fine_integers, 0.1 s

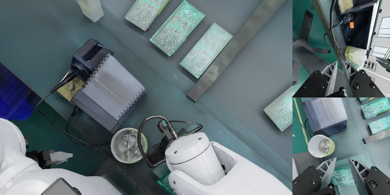R 231 -17 172, 9 25 -96, 94 -34 0, 31. L 23 151 73, 65 -45 -62, 59 -23 78, 14. Camera 167 -5 967, 14 12 -98, 66 -75 0
23119,-1684,17248,-24344,-17088,-3304,3055,2340,15126,7323,19326,12052,4385,1354

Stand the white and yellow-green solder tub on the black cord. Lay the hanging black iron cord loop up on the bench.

done
